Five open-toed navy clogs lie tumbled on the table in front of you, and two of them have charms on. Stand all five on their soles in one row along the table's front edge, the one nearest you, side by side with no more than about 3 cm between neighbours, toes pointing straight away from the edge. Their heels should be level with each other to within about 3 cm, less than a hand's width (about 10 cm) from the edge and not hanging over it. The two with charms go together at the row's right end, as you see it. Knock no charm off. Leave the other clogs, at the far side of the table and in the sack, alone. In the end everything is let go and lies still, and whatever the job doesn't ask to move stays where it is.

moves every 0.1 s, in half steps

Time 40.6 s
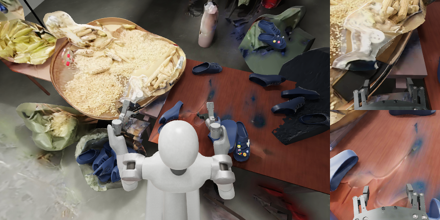C562 R564802402490559580599499513071e585791275 L431800407524558578595500470071e432794286

R530502485501496520500
R558504473504492540500
R597500446501496544500
R598492426498498549500
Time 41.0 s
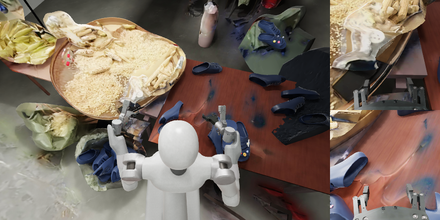C562 R572800396470552580595523520071e590787266 L431800407524558578595500470071e432794286

R599480410495504547500
R593476398493506544500e516448410
R586474389492510538500e508442408
R583476386489512534500
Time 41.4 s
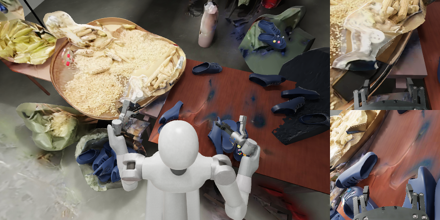C562 R590793374455541579581557516071e592777247 L431800407524558578595500470071e432794286

R577476383489514532500
R577474385489518530500
R575478383487520530500e481424420
R575482383484522529500e488412421
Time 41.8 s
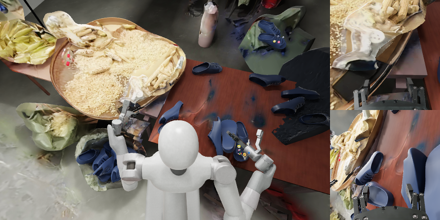C562 R602786354454535582567574506071e588767234 L431800407524558578595500470071e432794286

R572512377476524530500
R564528379473524533500
R546548396471522533500e492430459
R533562412470518531500e505430469
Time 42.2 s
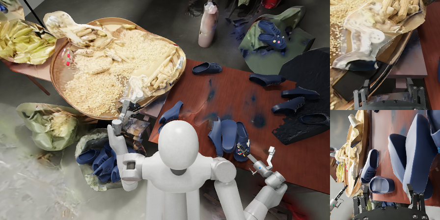C562 R615792330459540582545587480071e585752223 L431800407524558578595500470071e432794286

R518568432473512524500
R512556449479510520500
R504530475490504512500e515472496
R503510491e515474496
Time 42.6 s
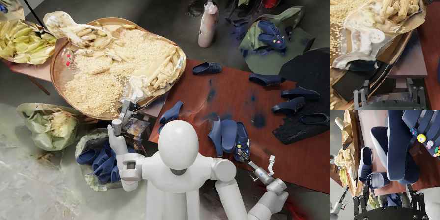C562 R617801322458545579534588468071e587747221 L431800407524558578595500470071e432794286

R499504496
hold
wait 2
R502526516498504498500
R505552532497510496500
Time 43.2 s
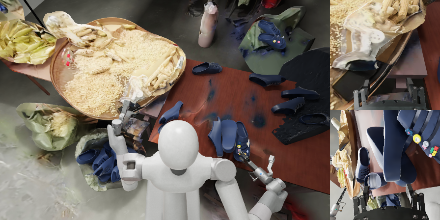C562 R618805323460547579534587465071e588747222 L431800407524558578595500470071e432794286

R501544534500508498500e514510510
R488536542498504502500e528496510
R477542546490500504500
R478528538494498503500
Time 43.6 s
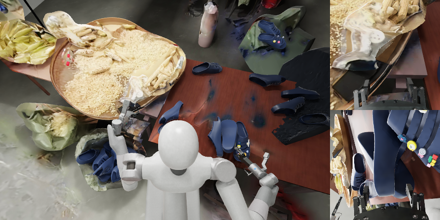C562 R617813330463549579532586461071e591749224 L431800407524558578595500470071e432794286

R478518540e530494513
R478522542e535490515
R473526535
R479520534
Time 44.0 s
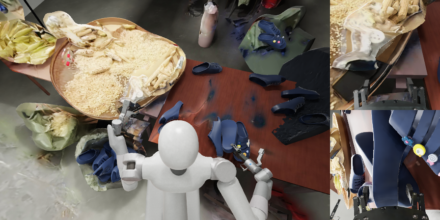C562 R612818338462550578533586461071e596750227 L431800407524558578595500470071e432794286

R487508522502500502460
R493500509502500502460e509494503
R500498502500500500460e508490501
R500500500498500500460
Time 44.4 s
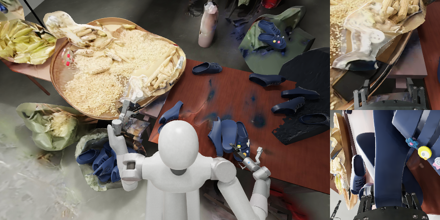C562 R611818340462549579532587462046e597750228 L431800407524558578595500470071e432794286

R500500500500500500460
R500500498500500500460
R498472500
R494444501
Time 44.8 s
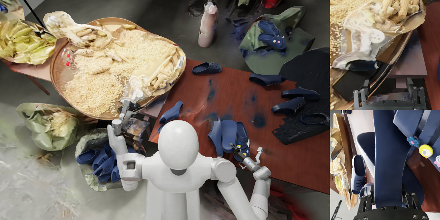C562 R611815340462549578531587461046e597749227 L431800407524558578595500470071e432794286

R496410513
R499396518504500497490
R500432514
R501478504
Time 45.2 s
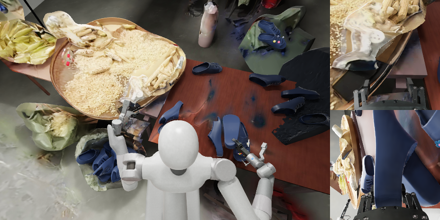C562 R611800343463548579532587462046e597743225 L431800407524558578595500470071e432794286

hold
hold
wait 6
R506490536505496481490
R513482571512490462490
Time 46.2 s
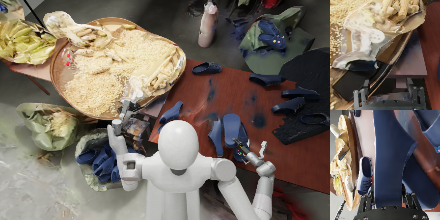C562 R612801344464550579537585463046e597744226 L431800407524558578595500470071e432794286

R503474597517484453490
R494478602515482453490
R480482602511482454490
R474484603511482452490e552528563
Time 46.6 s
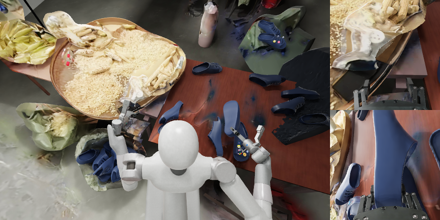C562 R612797364474554580568569476046e607749235 L431800407524558578595500470071e432794286

R467486602511480452490e554524571
R467486602511482452490
R467490598509484452490
R463492597506484450490
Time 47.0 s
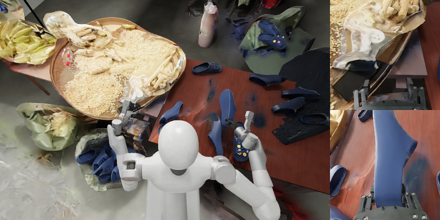C562 R607796386486557581592537489046e620750253 L431800407524558578595500470071e432794286

R462498591504486449490
R461500587504486449490
R460510581504488449490e549446632
R464516579504490447490e519502621
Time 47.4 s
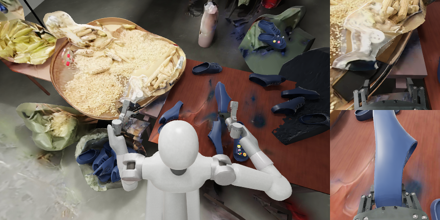C562 R600798402500559581600503497046e630745276 L431800407524558578595500470071e432794286

R462520579504490447490
R455518586507492444490e454616596
R443518590507492444490e439616599
R442522580504492451490
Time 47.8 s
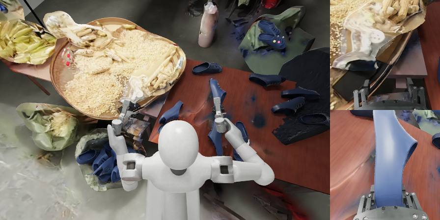C562 R593805417519553582593463502046e622762294 L431800407524558578595500470071e432794286

R455526572504494451490
R456532568504494451490
R455536564502494449490
R459538561502496449490
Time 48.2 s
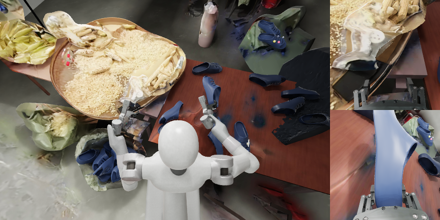C562 R586812430534542584573432505046e610771310 L431800407524558578595500470071e432794286

R461542559502496449490
R462546555502496451490
R468548541502496461490
R476548530502496471490
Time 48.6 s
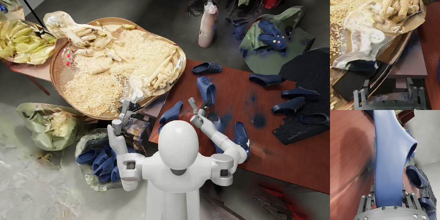C562 R580823439543530585549413506046e597776321 L431800407524558578595500470071e432794286

R489542518501498484490
R493534509501500492490
R497526505
R496522503
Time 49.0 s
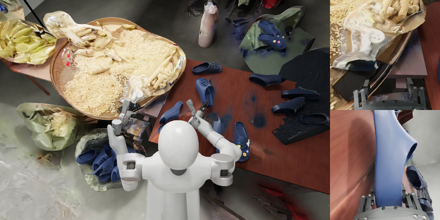C562 R579830440545528585545411506046e591778324 L431800407524558578595500470071e432794286

R496516503
R496514501
R496512501
R496512501
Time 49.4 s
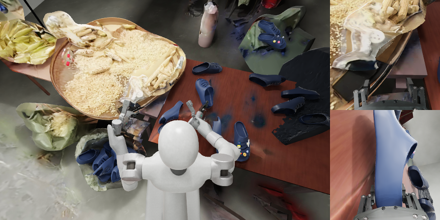C562 R579834440545528585545411506046e589778324 L431800407524558578595500470071e432794286

R496504501502498498526
R494500501502498498526
R496496501502498500522
R496498501502498500506
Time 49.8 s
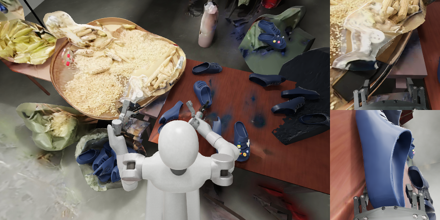C562 R579834440544528585544411506069e588778324 L431800407524558578595500470071e432794286

R496498501
hold
hold
hold
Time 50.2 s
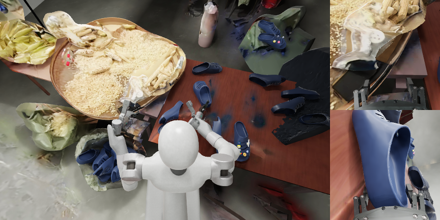C562 R579834440544527585544411506070e589778324 L431800407524558578595500470071e432794286

hold
hold
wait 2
R494498475
R490498451
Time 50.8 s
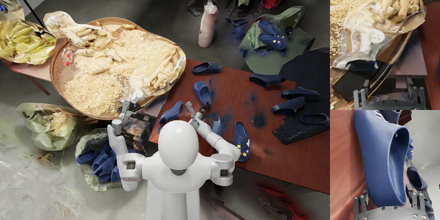C562 R577833437544526586544410505070e590779322 L431800407524558578595500470071e432794286

R486496423
R483488407500498500500
R472474397501484494468
R467462396502470490468
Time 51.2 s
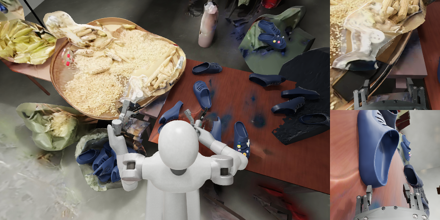C562 R573828419538523589540409507051e600779311 L431800407524558578595500470071e432794286

R464472400505466483478
R463486407507466479495
R457502408505466479500
R463506409505466479500e539478453
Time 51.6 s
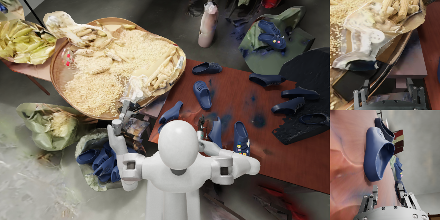C562 R564824401517513598524403509039e611773302 L431800407524558578595500470071e432794286

R466514402503464479500e537476452
R473522395501466478500
R490522386502474471500
R503520378503480467500
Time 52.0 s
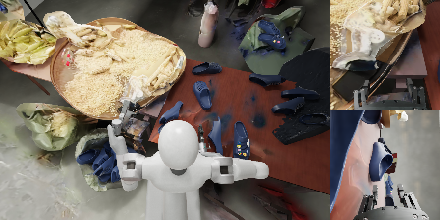C562 R560826383499508600507401508039e617769294 L431800407524558578595500470071e432794286

R536520379503496465500
R561516387505512465500
R570510406505522469500e494506410
R571502424508526470500e485510403
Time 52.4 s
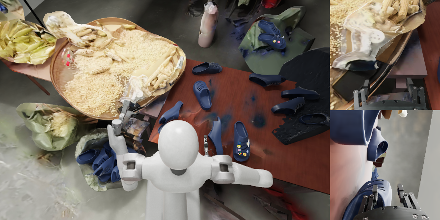C562 R571827360507501600480402503039e619768280 L431800407524558578595500470071e432794286

R560504434506526477500
R541506441505522481500
R521504466502514490500
R512506486499506496500
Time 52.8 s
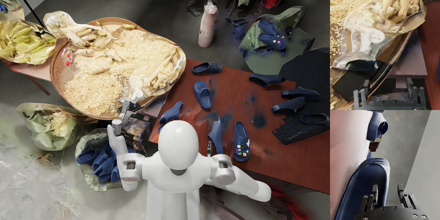C562 R577828351519497598470405503039e614770267 L431800407524558578595500470071e432794286

R504500501
hold
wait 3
R510498525502504498500
R518498548505508493500
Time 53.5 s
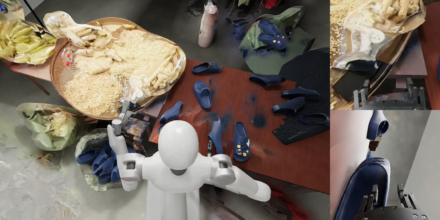C562 R579828353520496598468405502039e614771268 L431800407524558578595500470071e432794286

R519494558505508493500
R517494554503506495500e491512506
R513494545e491508497
R513498534
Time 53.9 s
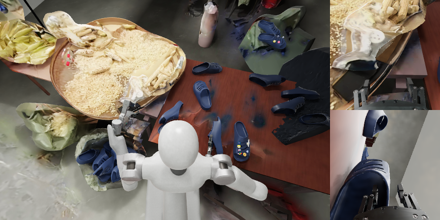C562 R582827363523493597466406502039e612773270 L431800407524558578595500470071e432794286

R507500517498500500461
R501498508500498500461
R498500500500498500474e497500492
R500504500498500502493e497502492
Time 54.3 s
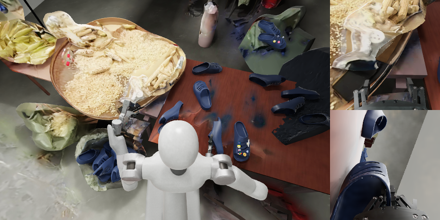C562 R582826365522492597465406500008e612773270 L431800407524558578595500470071e432794286

R501506496498502502493
R502506498498502502493
R502478498
R501448496
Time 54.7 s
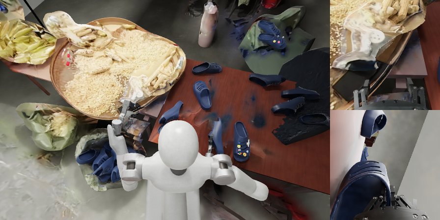C562 R582823365523493597466406502008e613772269 L431800407524558578595500470071e432794286

R506424499502500512493
R513414504505500521493e528454469
R510444502506500513493e512472472
R506482497
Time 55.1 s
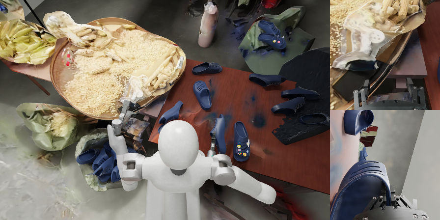C562 R584811365524493597475403499007e618765266 L431800407524558578595500470071e432794286

hold
hold
hold
R513490504505500519493
R524480508510500539493
